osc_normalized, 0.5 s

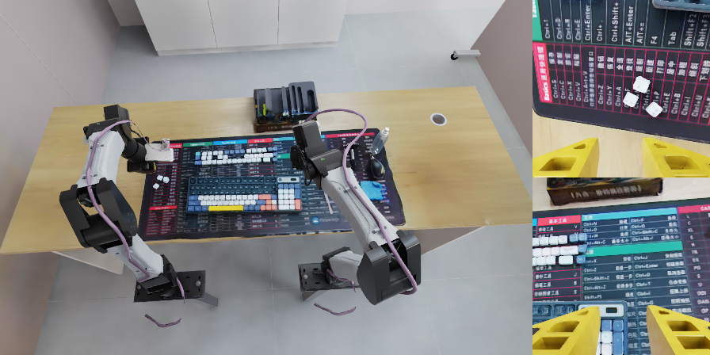R 328 -181 192, 63 -2 -77, -5 -100 -1, 30. L 365 304 133, 21 -10 -97, -98 -5 -20, 26. Camera -123 -48 936, 45 -1 -89, -6 -100 -1

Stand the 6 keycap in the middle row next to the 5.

[-0.036, -0.115, 0.028, -0.005, 0.034, -0.010, 0.36, 0.077, -0.003, -0.212, 0.089, 0.032, -0.251, 0.47]
